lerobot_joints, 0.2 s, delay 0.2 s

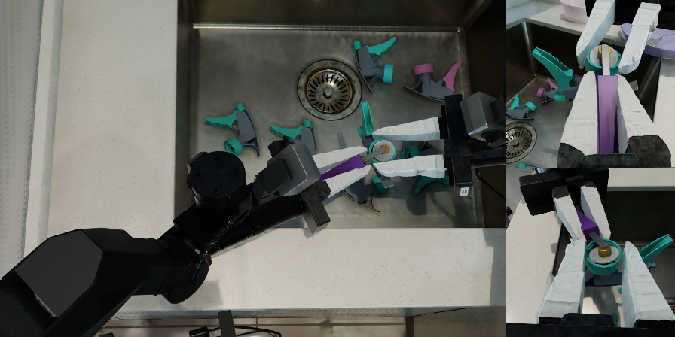R joints -20 114 -77 76 77 -131, 330 -256 306, 15 94 -30, 98 -18 -6, 30. L joints -56 140 -85 -58 -21 16, 322 -222 299, 23 -97 -4, -97 -24 5, 16. Camera 149 -25 1063, 24 -10 -97, -19 -98 5
{"right_j1.pos": -19.7, "right_j2.pos": 113.9, "right_j3.pos": -77.4, "right_j4.pos": 75.6, "right_j5.pos": 77.4, "right_j6.pos": -131.2, "right_grip.pos": 30, "left_j1.pos": -55.5, "left_j2.pos": 139.8, "left_j3.pos": -85.2, "left_j4.pos": -57.6, "left_j5.pos": -20.5, "left_j6.pos": 16.1, "left_grip.pos": 16}

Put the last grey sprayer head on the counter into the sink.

{"right_j1.pos": -19.7, "right_j2.pos": 113.9, "right_j3.pos": -77.4, "right_j4.pos": 75.6, "right_j5.pos": 77.1, "right_j6.pos": -131.1, "right_grip.pos": 15, "left_j1.pos": -54.8, "left_j2.pos": 143.3, "left_j3.pos": -85.1, "left_j4.pos": -65.4, "left_j5.pos": -22.9, "left_j6.pos": 14.3, "left_grip.pos": 0}
